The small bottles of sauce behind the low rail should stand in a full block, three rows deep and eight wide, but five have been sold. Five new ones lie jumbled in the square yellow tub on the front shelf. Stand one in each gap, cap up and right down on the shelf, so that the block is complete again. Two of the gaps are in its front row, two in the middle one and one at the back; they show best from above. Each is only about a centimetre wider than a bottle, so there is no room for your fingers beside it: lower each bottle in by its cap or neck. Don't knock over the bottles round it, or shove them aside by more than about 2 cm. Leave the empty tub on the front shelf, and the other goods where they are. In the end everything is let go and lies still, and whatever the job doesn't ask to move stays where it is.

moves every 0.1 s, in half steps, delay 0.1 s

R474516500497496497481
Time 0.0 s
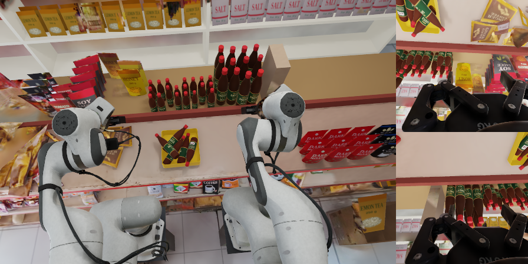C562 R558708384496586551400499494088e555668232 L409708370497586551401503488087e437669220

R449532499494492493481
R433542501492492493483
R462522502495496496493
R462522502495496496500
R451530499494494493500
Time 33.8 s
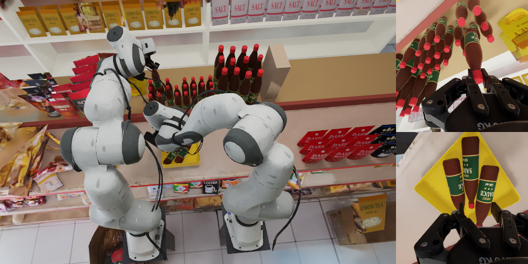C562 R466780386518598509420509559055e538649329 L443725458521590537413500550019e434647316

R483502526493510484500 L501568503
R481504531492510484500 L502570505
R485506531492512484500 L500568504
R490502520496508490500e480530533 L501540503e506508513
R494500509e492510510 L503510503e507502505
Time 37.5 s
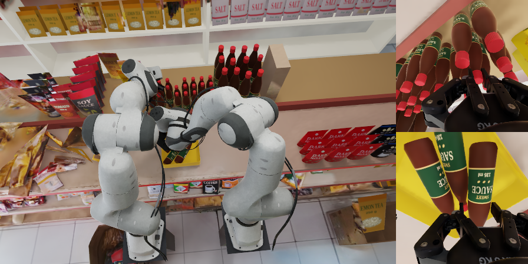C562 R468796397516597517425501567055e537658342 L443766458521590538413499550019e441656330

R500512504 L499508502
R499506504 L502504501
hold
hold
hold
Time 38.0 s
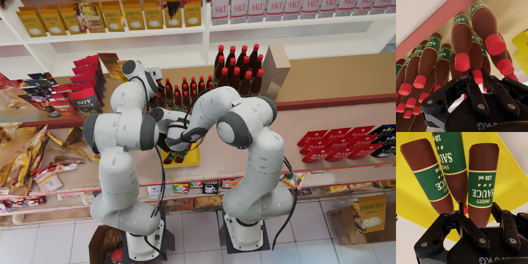C562 R468798397516597518425501567055e536659344 L443767459521590538413499550019e441656331

R500500504
hold
hold
hold
hold
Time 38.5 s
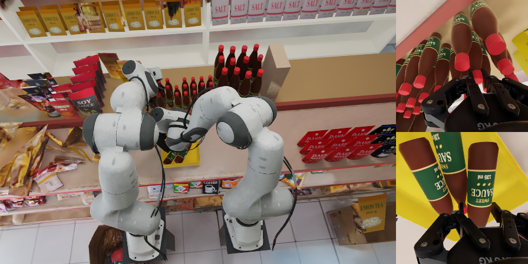C562 R468798398517597518425500567055e536659344 L443767459521590538413499550019e441656331

R500498500500500500460 L498500499500500500526
R500498500500500500460 L498500499500500500526
R500498500500500500460 L498500499500500500526
R501498498500500500460 L502498501500500500517
R501476496500500500460 L502488501500500500508
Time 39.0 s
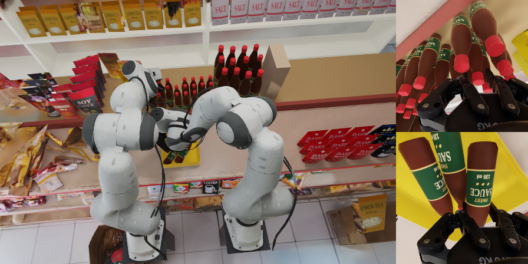C562 R468798398517597518425500567044e536658343 L443767458521590538413499550042e441656331

R501452496500500500460 L500480500
R504428495 L498464499
R503426493 L499454497
R502446494500484504490 L502450494
R502462501501468509490 L504454491
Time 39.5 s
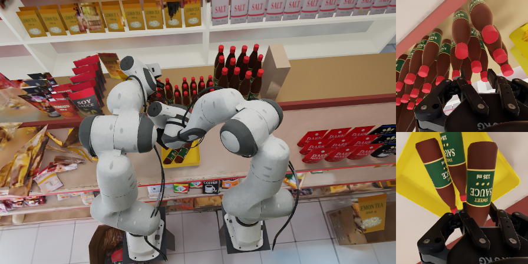C562 R468785397516597519424500565043e538652334 L443759459521590539413499550045e440654327

R506474502502464512490 L509460484
R505470504504466510490 L513462477
R501466503507466509490 L515464474
R503468503507464509490 L515464474
R506470507507464509490 L513464473
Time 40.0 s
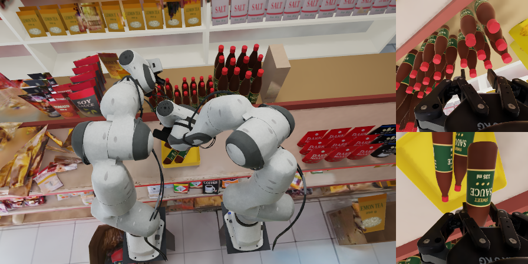C562 R468776398501597525407491536043e541646322 L447748454521590538413499550045e439649319

R503470508510466508490 L515462474
R501468507511466509490 L515462474
R502468505511466509490 L514462476
R507470509511466509490 L515462474
R504470510514466508490 L513462473
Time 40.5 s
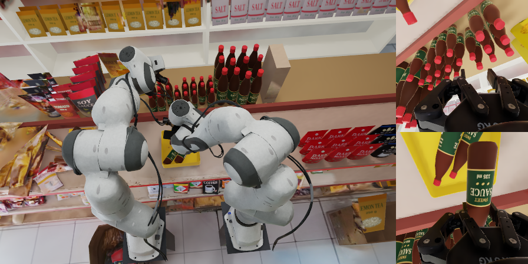C562 R469768401484593532402482503043e539643310 L451737448521590538413499550045e437645310

R502470512516468509490 L515464474
R506470513518468509490 L514464476
R504474510516474509490 L514464476
R503480508512480507490 L507478483
R503482508510482506490 L509478484
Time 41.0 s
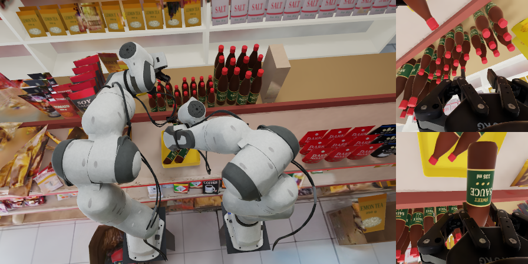C562 R469761404468587538406477473043e538642302 L455727442521590538413499550045e434642302

R501486507509486506490 L504490491
R503482510510484506490 L510476485
R501486507511486504490 L503486488
R503480510512484507490 L509476482
R501484507511486504490 L504488489
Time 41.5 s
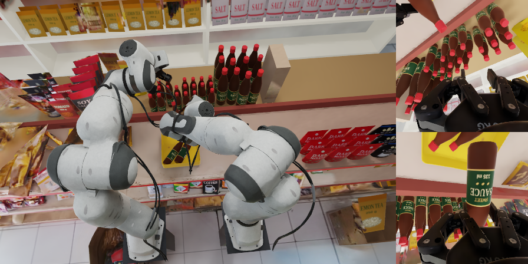C562 R470758405459582540413477457043e539641302 L457723439521590538413499550045e432641298

R503480510514486508490 L510476485
R501486507511488504490 L504488491
R502478512516482509490 L509476484
R505472515523476512490 L511470478
R506466517528474516490 L518460473
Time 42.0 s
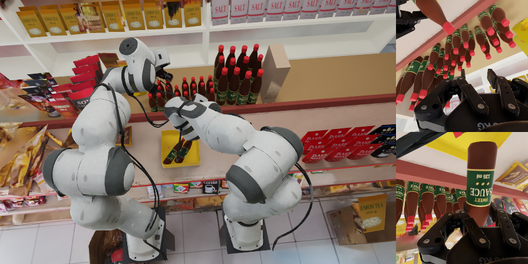C562 R470753407448574543421479442043e540641300 L460717436521590538413499550045e431641294

R507466520530476516490 L516460472
R507468520528478516490 L513464477
R507472516528480516490 L516464476497500501500
R507472514527482518490 L514462476
R509472515529484520490 L518476473
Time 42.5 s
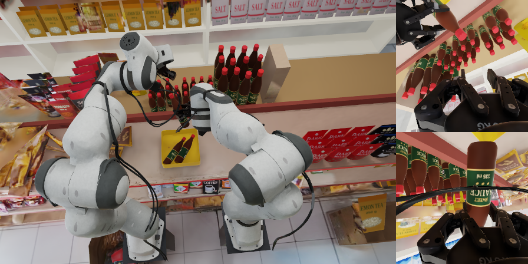C562 R471744412428551546441488421043e543641298 L465706429521590538414499550045e429640286

R511472515529484520490 L519492469
R508472516528486522490 L523510464
R507474516525488523490 L523514464
R506476517524490527490 L523518464
R508474518523490529490 L525518465
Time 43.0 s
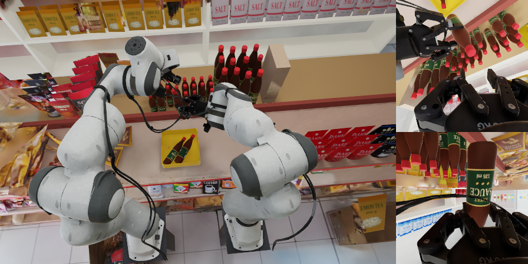C562 R472737416415526546452497412043e545641302 L471706420521590537414499551045e427640281

R507480514522490531490 L518514473
R507486509518490531490 L513510477
R504496506510494519490 L506516496
R503500503 L506524507
R496496499 L506524513
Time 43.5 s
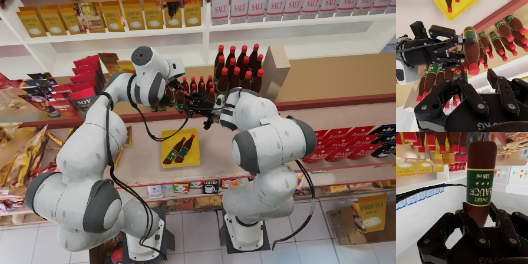C562 R474733418409499542458500409043e548643315 L475710415521590537414499550045e426640277

R497496497 L505518509
L504512506
L502514505
L503516508
L503516508
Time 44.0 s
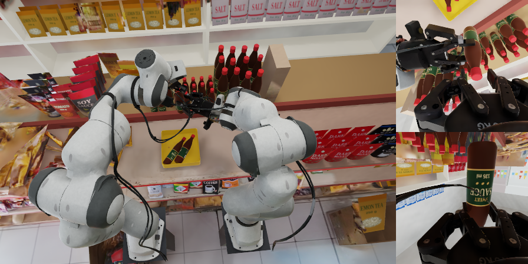C562 R473733418409499541459500409043e547643314 L476715417521590537414499550045e427640279

L504510506
L503506503
hold
hold
hold
L499500502499500502460
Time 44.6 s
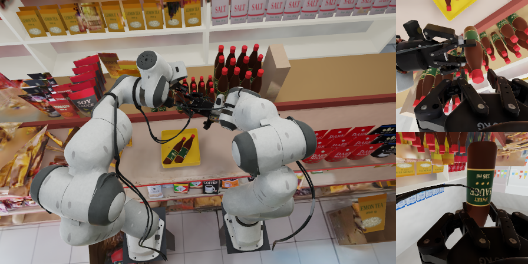C562 R473733418409499541459500409043e547643314 L476716417521590537414499550045e428640281

L499500504499500504460
L499500504499500504460
L500500500499498502468
L499500497499500502478
L498500499499500502478
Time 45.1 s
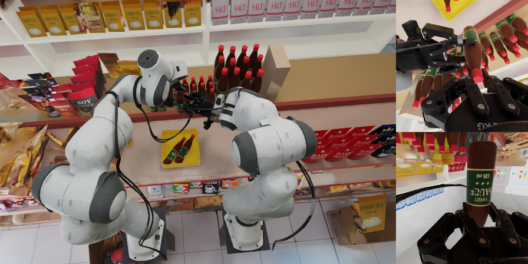C562 R473733418409499541459500409043e547643314 L476716418519591537413498550022e428640281

L498500499500500500479
hold
R501500503500502500525
R502500501500502500525
R507500499500502500525
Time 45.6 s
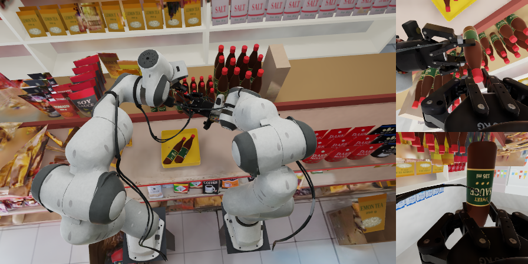C562 R473732418409499542458500409047e548643314 L476717418519591537413498550022e428640281

R511502494501500498518
R535504482499498497509 L501496503
R559502472 L499498502
R554502472
R536506476484500496500 L487496521
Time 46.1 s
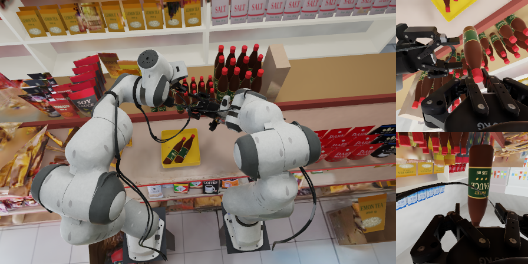C562 R482732415409500542458500409068e548642309 L476716418519591537413498550022e428640282

R523512479470500490500 L476496538
R523510481470502488500 L464496557
R518512481476502490500 L463496559
R514522482478502491500 L463492560501500498490
R509514489485502494500 L476496538
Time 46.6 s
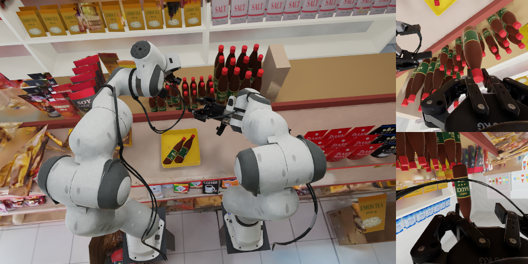C562 R488735411410516541456483412068e548640299 L468715429519591538413498550022e430640289

R505510487485502494500 L477498536
R504522484480502492500 L471496546
R505522483478504491500 L457494564499502497490
R503512488485502494500 L475498542
R502522484480504492500 L483496532
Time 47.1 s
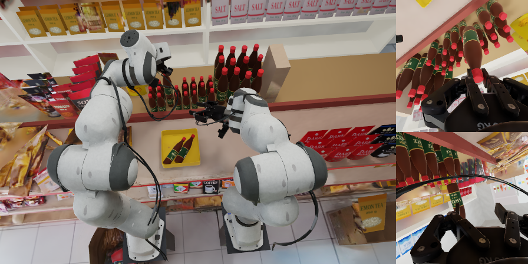C562 R490738408413528540453472417068e547640293 L459714441520590538413499550022e433641298

R506532481470508488500 L478494534
R499536476467510485500 L479498530
R497532475467510485500 L497502512
R498538478467510485500 L508498497
R497536480467512485500 L501498496
